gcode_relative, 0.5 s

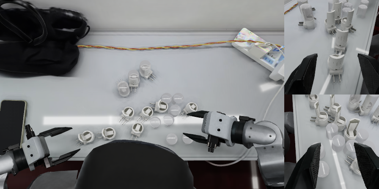R 164 -103 112, 8 82 -57, 100 -8 2, 43. L 84 181 92, 49 -76 -42, -84 -54 0, 53. Camera 95 6 707, 21 3 -98, 15 -99 0

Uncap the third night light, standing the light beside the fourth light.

T1 G91 G1 X91.0 Y71.8 Z-4.8 A-3.9 B0.6 C0.5 S42.2
T2 G91 G1 X63.4 Y-70.3 Z21.2 A0.1 B0.1 C-22.7 S53.6
